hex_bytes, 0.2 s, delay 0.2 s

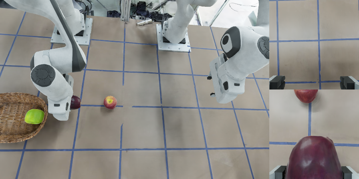R -235 707 229, -1 100 3, 2 3 -100, 69. L 430 580 288, 0 100 1, -2 1 -100, 77. Camera 847, 11 91 40, 99 -12 0

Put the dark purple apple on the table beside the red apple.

8E47BD87E8008008002F5800800800800800800000
